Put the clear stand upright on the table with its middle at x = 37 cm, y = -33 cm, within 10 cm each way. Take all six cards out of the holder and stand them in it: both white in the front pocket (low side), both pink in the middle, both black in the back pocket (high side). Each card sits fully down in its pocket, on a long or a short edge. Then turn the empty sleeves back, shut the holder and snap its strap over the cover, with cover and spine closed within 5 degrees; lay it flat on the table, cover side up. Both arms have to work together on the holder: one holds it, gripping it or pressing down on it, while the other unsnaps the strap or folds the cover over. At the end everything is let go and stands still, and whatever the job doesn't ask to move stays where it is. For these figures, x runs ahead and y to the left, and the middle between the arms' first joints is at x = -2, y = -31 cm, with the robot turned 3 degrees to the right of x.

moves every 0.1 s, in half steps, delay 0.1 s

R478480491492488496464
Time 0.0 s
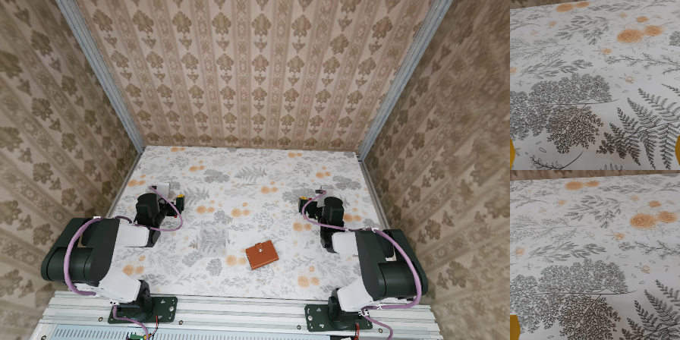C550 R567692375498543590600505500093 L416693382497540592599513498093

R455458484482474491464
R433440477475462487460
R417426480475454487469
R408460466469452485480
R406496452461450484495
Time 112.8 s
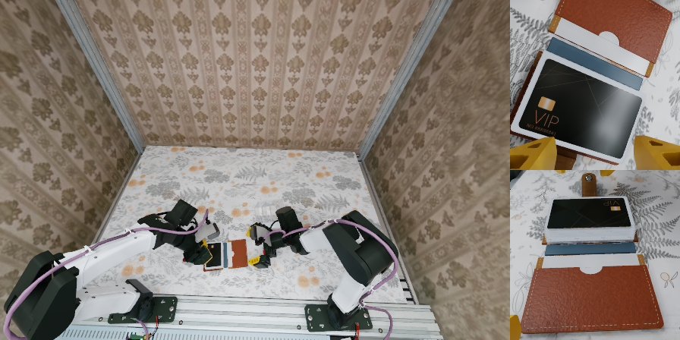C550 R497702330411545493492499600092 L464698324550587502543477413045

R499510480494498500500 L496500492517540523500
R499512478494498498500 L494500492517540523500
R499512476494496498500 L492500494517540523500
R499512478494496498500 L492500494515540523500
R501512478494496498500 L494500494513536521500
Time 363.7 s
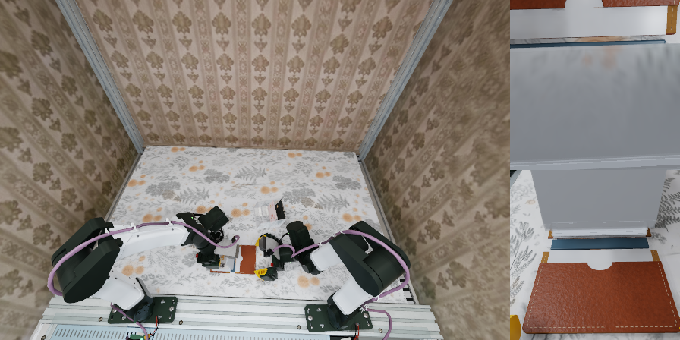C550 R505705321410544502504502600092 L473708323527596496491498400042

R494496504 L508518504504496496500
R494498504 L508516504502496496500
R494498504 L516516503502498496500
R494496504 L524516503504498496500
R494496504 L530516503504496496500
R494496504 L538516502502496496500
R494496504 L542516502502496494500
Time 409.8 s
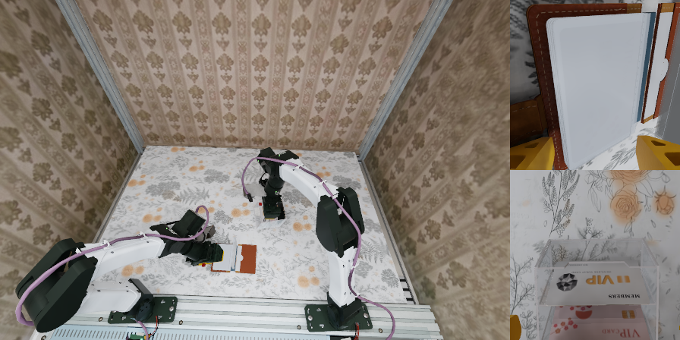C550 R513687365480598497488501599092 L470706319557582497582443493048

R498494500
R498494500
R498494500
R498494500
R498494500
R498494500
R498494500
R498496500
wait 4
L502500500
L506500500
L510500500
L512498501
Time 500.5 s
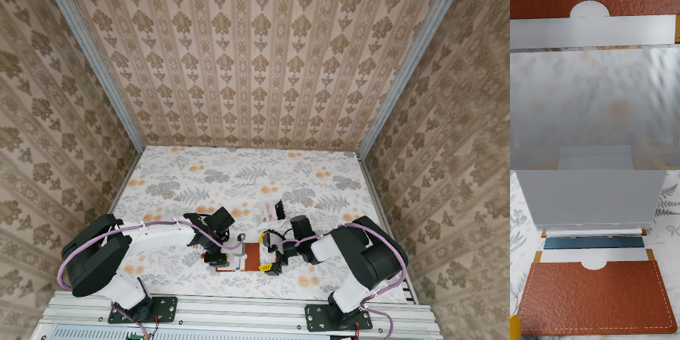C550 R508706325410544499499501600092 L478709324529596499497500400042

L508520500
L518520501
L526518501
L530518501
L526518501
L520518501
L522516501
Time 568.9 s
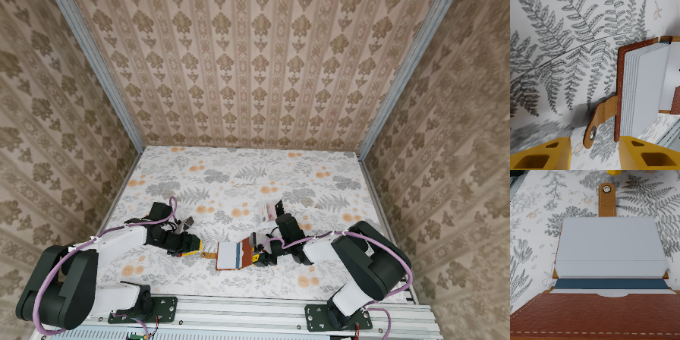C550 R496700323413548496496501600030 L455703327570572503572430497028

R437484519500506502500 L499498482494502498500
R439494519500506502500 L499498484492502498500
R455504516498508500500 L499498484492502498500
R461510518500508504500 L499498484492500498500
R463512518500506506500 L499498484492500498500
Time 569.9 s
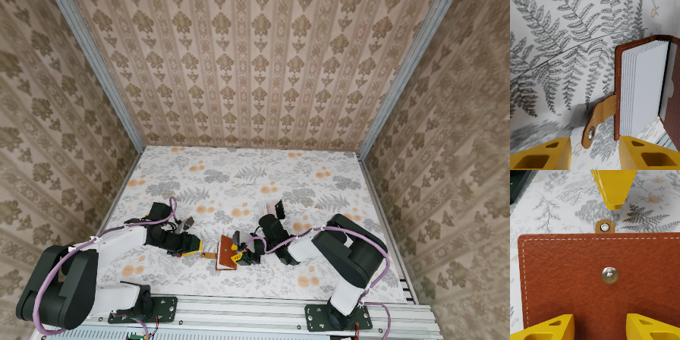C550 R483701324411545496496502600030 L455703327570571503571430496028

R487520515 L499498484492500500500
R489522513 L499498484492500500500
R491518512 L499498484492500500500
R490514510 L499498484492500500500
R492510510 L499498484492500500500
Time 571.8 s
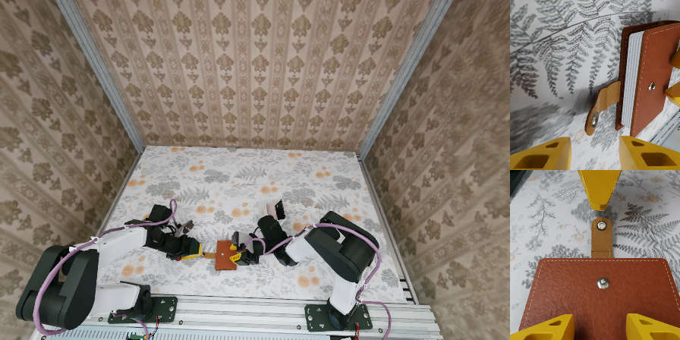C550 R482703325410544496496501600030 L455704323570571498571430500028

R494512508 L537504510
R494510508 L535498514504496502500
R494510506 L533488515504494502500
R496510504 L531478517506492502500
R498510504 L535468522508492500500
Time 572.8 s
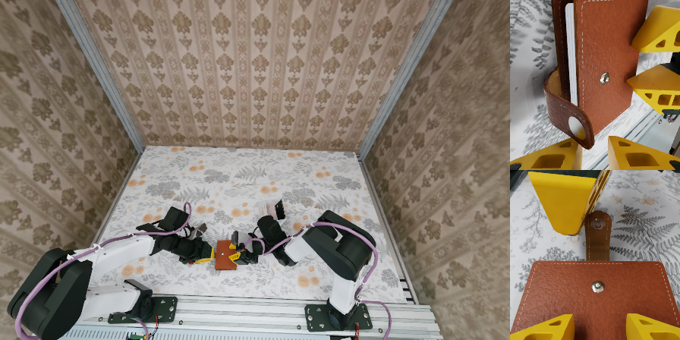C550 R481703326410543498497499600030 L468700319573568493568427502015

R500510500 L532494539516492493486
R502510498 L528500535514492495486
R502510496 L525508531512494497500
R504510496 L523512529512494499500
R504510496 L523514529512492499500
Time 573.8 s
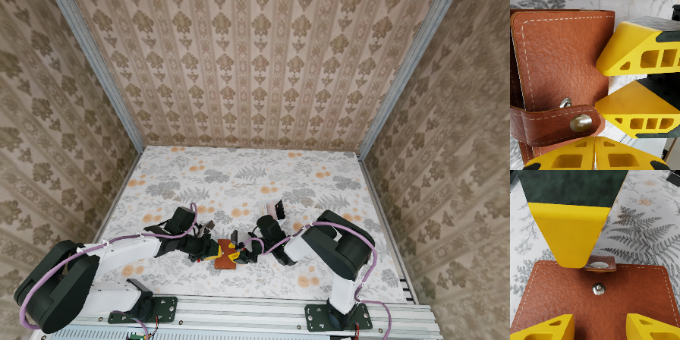C550 R481703326410543499498499600030 L475700322577564496564423501000

R504510496 L505510520510494504500
R504508496 L505508520510494504500
R504508496 L505508520510494504500
R504508496 L503508520510494504500
R504508496 L503508520510494504500
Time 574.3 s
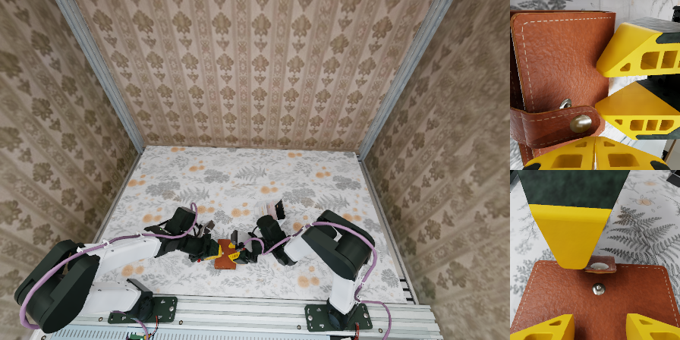C550 R481703326410543499498499600030 L475700322577564496564423501000

R504508496 L503508520510494504500
R504508496 L503508520510494504500
R504508496 L503508520510494504500
R504508496 L503508520510494504500
R502508496 L503508518508496502500
R502506496 L503506516506496502500
R502506498 L500504510
R502506496 L500502508
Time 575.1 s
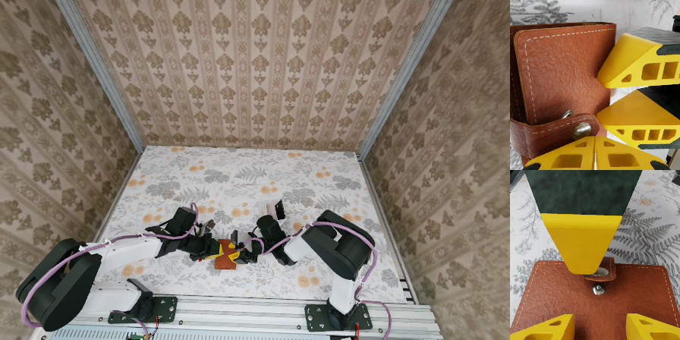C550 R481703326410543499498499600030 L475701324576565499565424500000

R502506496 L500502506
R502506496 L500502504
R502506496 L500502504
R502504496 L500502504
R502506496 L500502504
R502504496 L500502504
R502506496
R502506496
R502506496
R502506496 L500502504500504500500
R502506496 L500500508500508500500
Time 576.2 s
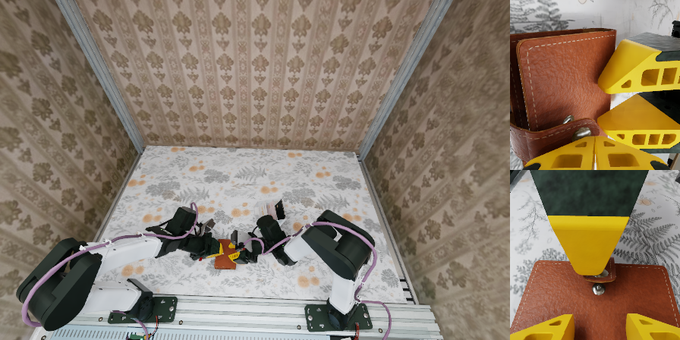C550 R481703326410543499498499600030 L475701324576565500565424500000

R502508496 L503496512500512500500
R502508496 L505488514502516498500
R502508496 L507482512502514496500
R502508496 L504484502500512496500
R502508496 L504486492498510494500
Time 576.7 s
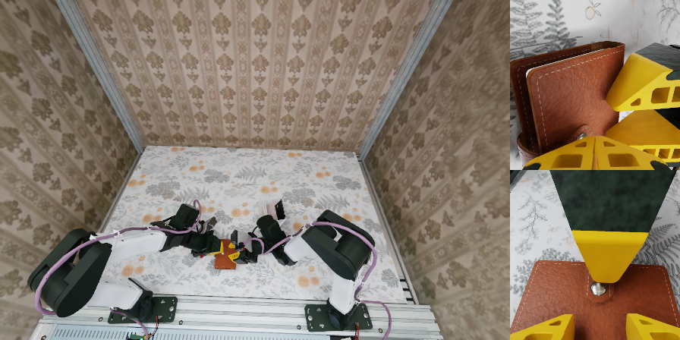C550 R481703326410543499498499600030 L475703327574567498567426496000

R502508496 L504486492498508494500
R502508496 L506492494498508494500
R502508496 L508498494498508494500
R502508496 L508504494498506494500
R502508498 L510504494498506492500
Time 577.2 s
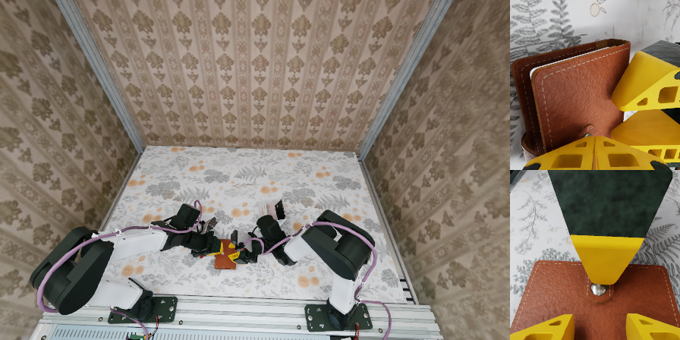C550 R481703326410543499498499600030 L475704327574568497568426496000

R502508496 L508502496500506492500
R502508496 L506508494498506494500
R502508498 L506514492498504496500
R502508496 L504516492498504496500
R502508498 L502516490
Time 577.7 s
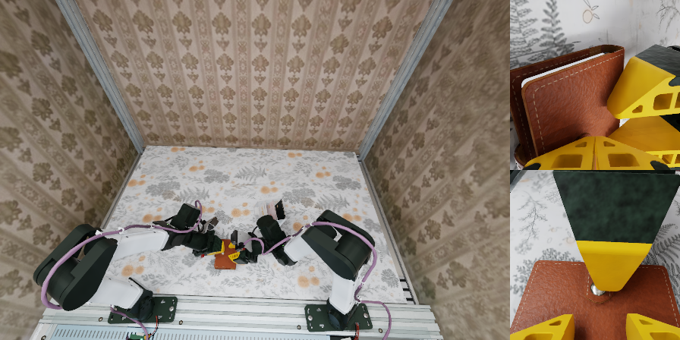C550 R481703326410543499498499600030 L477704327576565497565424495000

R502508498 L500516490
R502508496 L500516490
R502508496 L500516490
R502508498 L498516490
R502508496 L498516490
R502508498 L498516490
R502508498 L498516490
R502508498 L498516490
R502508498 L498516490
R502508498 L498516490
R502508498 L498516490
R502508498 L498516490
R502508498 L498516490
R502508498 L498516490
R502508498 L497520488
R502508498 L497522488
R502508498 L497522488
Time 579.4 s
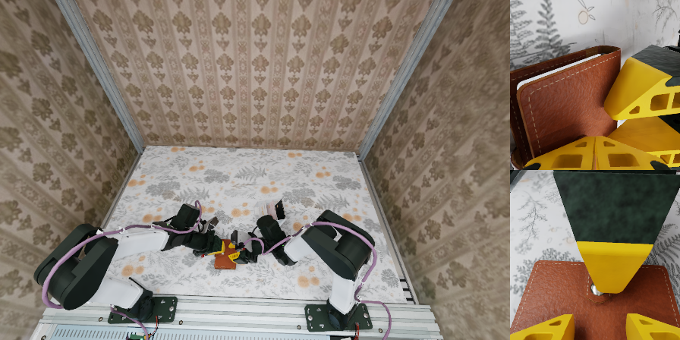C550 R481703326410543499498499600030 L477704327577564497564423495000

R502508498 L497522488496502502500
R502508498 L497522488496502504500
R502508498 L497522488496504504500
R502508498 L497522488496504504500
R502508498 L497522488496504504500
R502508498 L497522488496504504500
R502508498 L497522488496504504500
R502508498 L497522488496504504500
R502508498 L497522488496504504500
R502508498 L497522488496504504500
R502508498 L497522488496504504500
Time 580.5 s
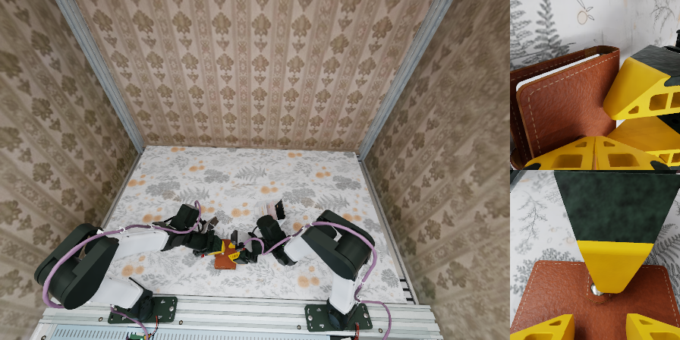C550 R481703326410543499498499600030 L477704327577563497563423495000

R502508498 L497522488496504504500
R502508498 L497522488496504506500
R502508498 L497522488496504506500
R502508498 L497522488496504506500
R502508498 L497522488496504506500
R502508498 L498510490496504506500
R502508498 L498498494496504506500
R502508498 L500486498496504506500
R502508498 L500474500496504504500
R502508498 L500476500
R502508498 L502478498
R502508496 L500482498
R502508496 L502480500
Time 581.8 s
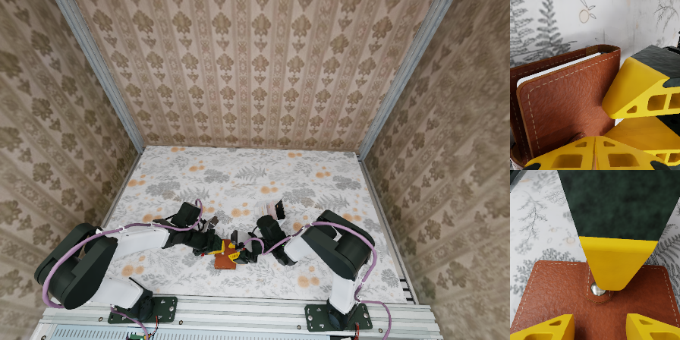C550 R481703326410543498498499600030 L477703327575565495565424497000

R502508498 L502480502
R502508496 L504478502
R502508496 L504478502
R502508496 L504478504
R502508496 L504478502
R502508496 L504478504504504498500
R502508496 L504478504504504498500
R502508496 L504478502504504498500
R502508496 L504478502504504498500
R502508496 L504478502504504498500
R502508496 L504478502504504498500
R502508496 L504478502504504496500
R502508496 L506476502504504496500
R502508496 L506476502504504496500
R502508496 L506476502504504496500
R502508496 L506476502504504496500
R502508496 L506476502504504496500
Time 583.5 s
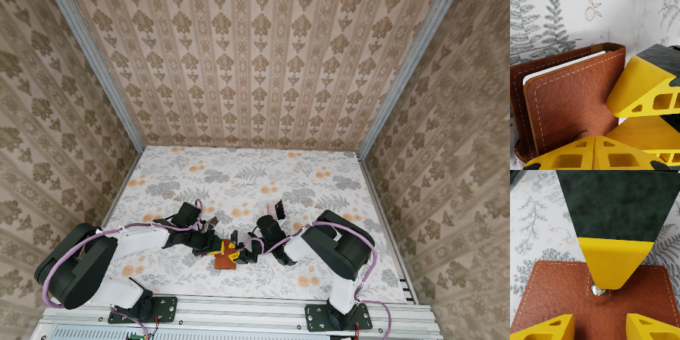C550 R481703326410543498498499600030 L476703327575566495566425498000

R502508496 L504478502504504496500
R502508496 L504484500504504496500
R502508496 L502492496
R502508496 L502496494
R502508496 L502496494
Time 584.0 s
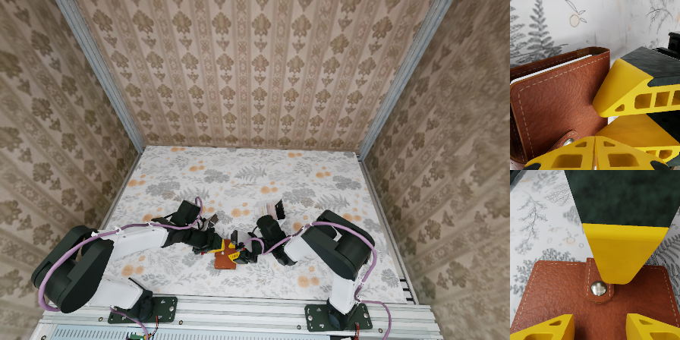C550 R481703326410543498498499600030 L477701328575566496566425496000

R502502498 L502494496
R502496498 L502490496
R502492500 L502488496
R502486500 L502486496
R502482502 L502486498
R504476502 L502486496
R504476502 L502488498
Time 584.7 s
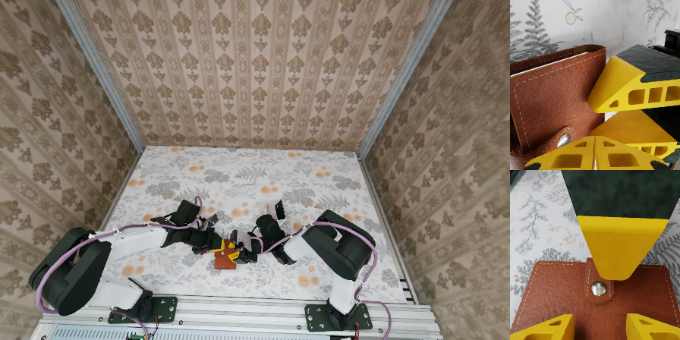C550 R481703326410544498497500600030 L477700328575566496566425496000

R504476502 L502490498
R502478504 L502492498
R502476504 L502494496
R502476504 L502494498
R502476504 L502494498
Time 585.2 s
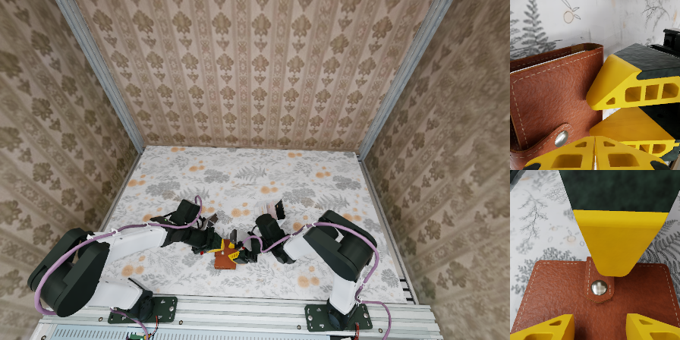C550 R481703326411545497498502600030 L476699328575566496566425496000

R502478504 L502494498
R502476504 L504494498
R502478504504502504500 L504494498
R500478504504502506500 L504494498
R500478504504500506500 L504494498
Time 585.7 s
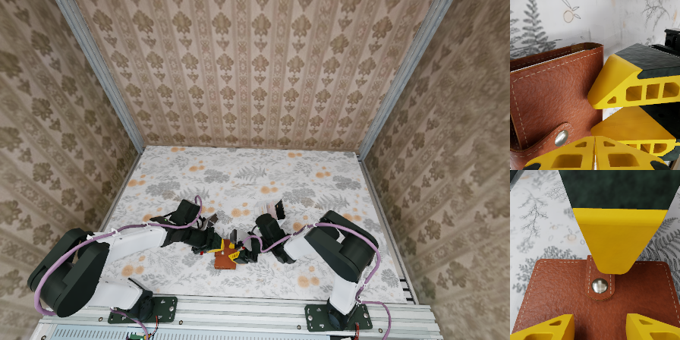C550 R481703326411546497498502600030 L476699328575566496566425496000

R500478504504500506500 L504494498
R500480504504500506500 L502494500
R500478504504500506500 L502496500
R500478504504500506500 L502496498
R500478504504500506500
R500478504506500506500
R500478504506500506500
R500480504504500506500
R500480504504500506500
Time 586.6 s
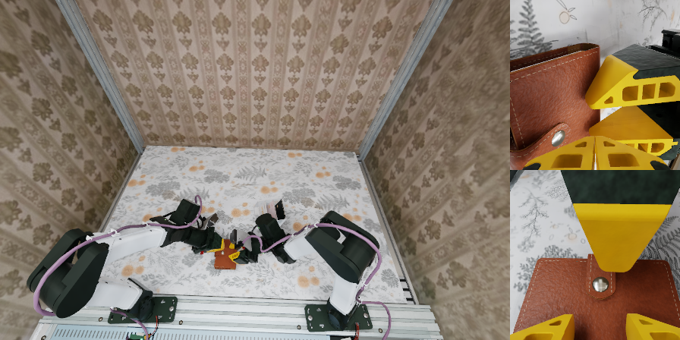C550 R482703326411546497498503600030 L477699328576565496565424495000

R500480504504500506500
R498480504504500506500
R498480504504500506500
R498480504504500506500
R498480504504500506500
R498480504504500506500
R498480504506500506500
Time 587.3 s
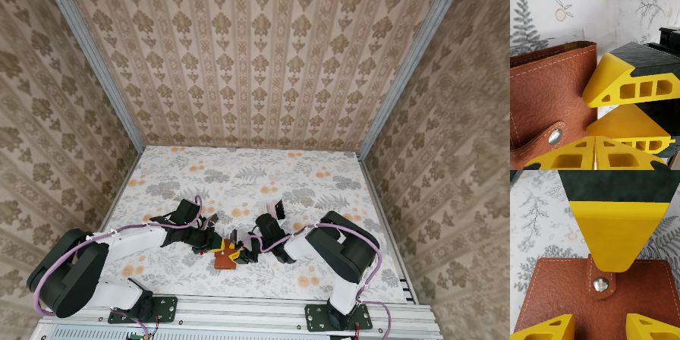C550 R482703326412547497498503600030 L477698327576565495565424495000

R498480504506500506500
R498482506506500508500
R496482506506500508500
R496482506506500508500
R496482506506500508500
R496482506506500508500
R496482506506500508500
R496482506506500508500
R496482506506500508500
R496482506506500508500
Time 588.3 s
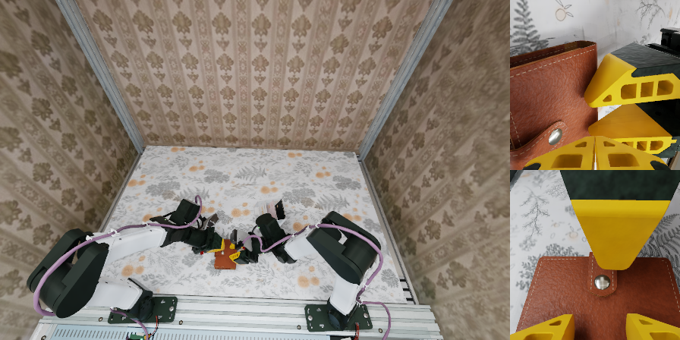C550 R482703326412547497498503600030 L477698327576565495565424495000

R494482506506500508500
R494484504506500508500
R496488504504500506500
R498492502
R496492502
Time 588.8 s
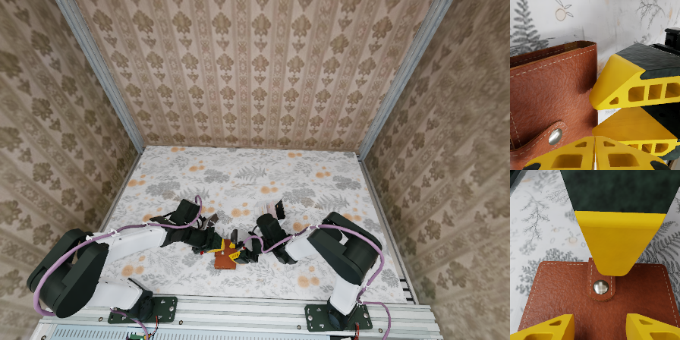C550 R482701326411545498498501600030 L477698327576565495565424495000

R496492502
R496494502
R498490504 L498496500
R500486502 L496492500
R500482502 L492486500
R502482500 L492482502
R504486498 L490478504500500502514
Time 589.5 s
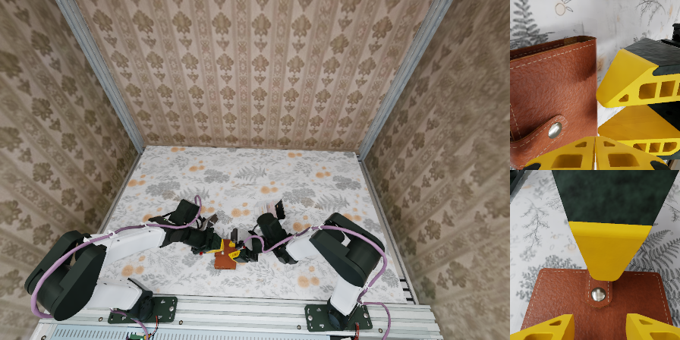C550 R481698326410543499498498600030 L476697327576565495565424495000

R506490498 L488474505500500502509
R510494496494500494500 L480468501498500506523
R514494497494500494500 L474464499498500508515
R520490497494502492510 L470462497498500510527
R526488499496504490510 L466464494499500512518
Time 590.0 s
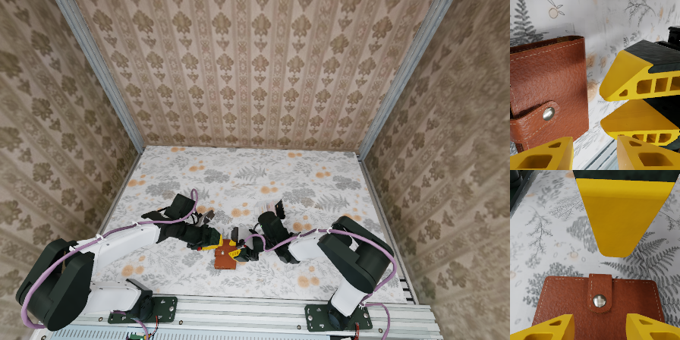C550 R482695326410543499499499600032 L474691328575566496566425494029

R528490497495504488512 L464470492497500514526
R530496497495504488507 L464474492497500514518
R526506497495504486500 L470484493497500514510
R528510497495504486508 L478496495497500512500
R526508497495504486507 L484504497496498510500
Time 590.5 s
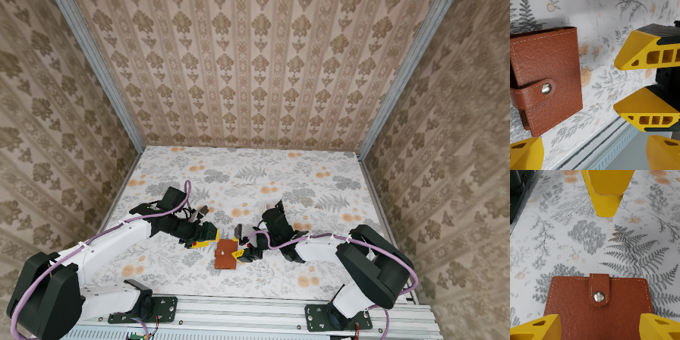C550 R486690326411545501501499600047 L469684327573569495568427493060

R526506499495504488500 L488508501498498508500
R524506499497504488507 L490506506500496508500
R524506499497504488507 L490506508502496506500
R524504499497504488500 L492504508502496506500
R522506501498504490500 L492504508502496506500
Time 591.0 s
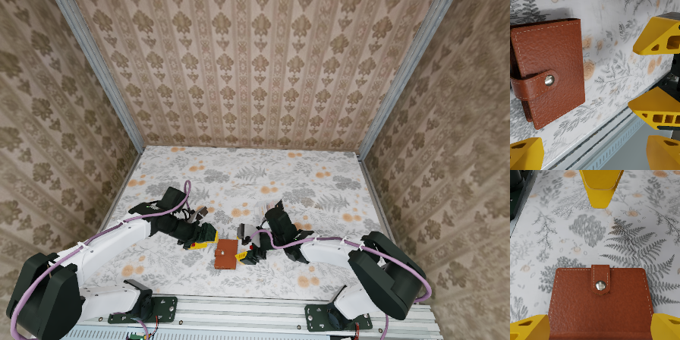C550 R489688325412548502503499600059 L469684326572569493569428494060

R516510501498502490500 L492506506502498506500
R512512501498502492500 L492506506500498506500
R508512502498502492500 L492506508500496506500
R508510504 L492506508500496506500
R506508504 L492506508500496506500
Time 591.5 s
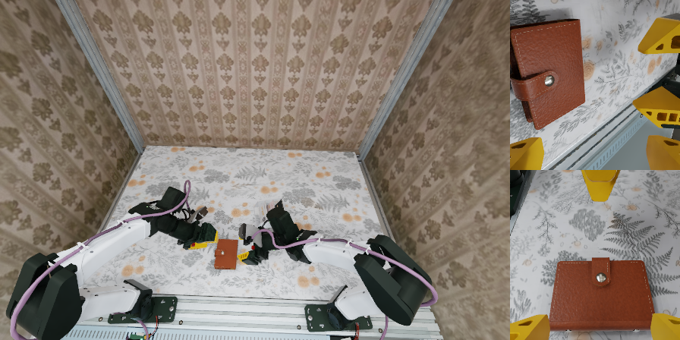C550 R490688325414550503504500600059 L468684326572569494569428493060

R506506504 L492506506500496506500
R506506504 L492506506500496506500
R504506504 L492506506500496506500
R504506504 L492506506500496506500
R504506504 L492506506500496506500
R504506504 L492504506500496506500
R504506504 L494504506
R504504504 L498502504
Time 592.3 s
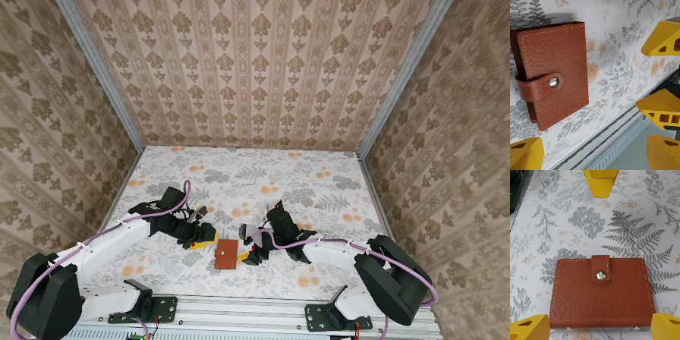C550 R491689325414551503504501600059 L468684326571571495570429494060

R502502504 L498500504
hold
hold
R498498504
R498496504
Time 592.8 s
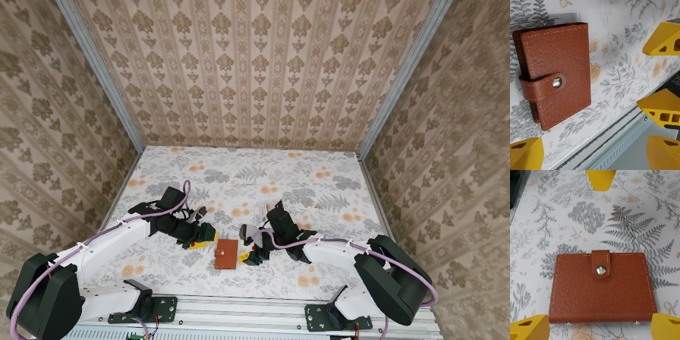C550 R491690325415552503504501600059 L467685326570571495571430494060

R498496504
R498496504
R498496504
R498496504
R498496504
R498496502
R498496502
R498496502
R498496502
R498496502
R498496502
R498496502
R498496502
R498496502
hold
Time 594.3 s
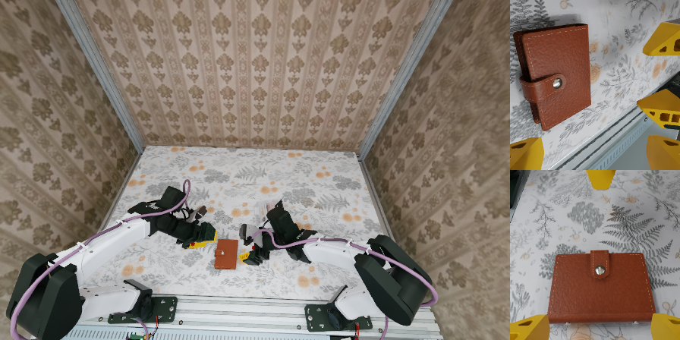C550 R491689325415552503504501600059 L467684327570571495571430494060

done
